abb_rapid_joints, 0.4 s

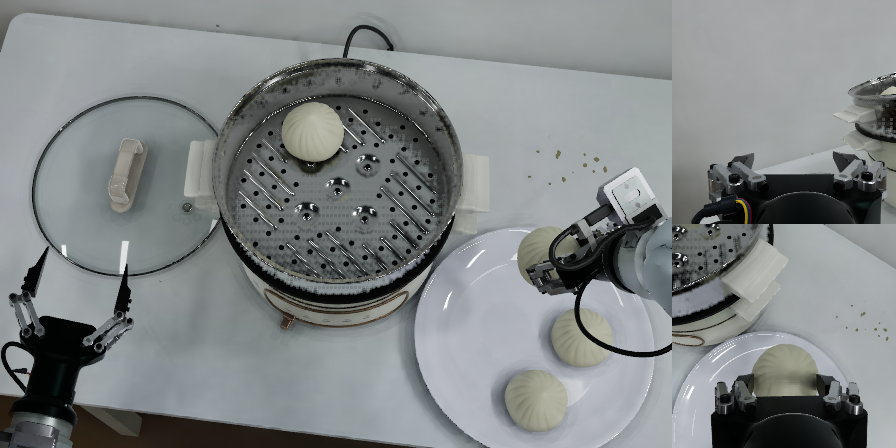R joints 50 31 -112 103 94 -31 1, 497 -254 167, 32 25 -91, 61 -79 0, 69. L joints 97 -83 -40 -112 5 -11 5, 425 286 194, 100 -2 -7, -4 -97 -26, 90. Camera 112 -37 1138, 38 4 -92, 11 -99 0
T_ROB_R: MoveAbsJ [49.9,31.2,-112.2,102.5,94.4,-30.5,1.2], vmax, fine, tool0;
T_ROB_R: g_MoveTo 68.9;
T_ROB_L: MoveAbsJ [97.2,-83.5,-40.0,-112.1,5.2,-11.1,5.3], vmax, fine, tool0;
T_ROB_L: g_MoveTo 89.8;

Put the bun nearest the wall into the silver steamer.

T_ROB_R: MoveAbsJ [59.1,39.2,-107.7,108.1,114.2,-36.0,13.2], vmax, fine, tool0;
T_ROB_R: g_MoveTo 64.6;
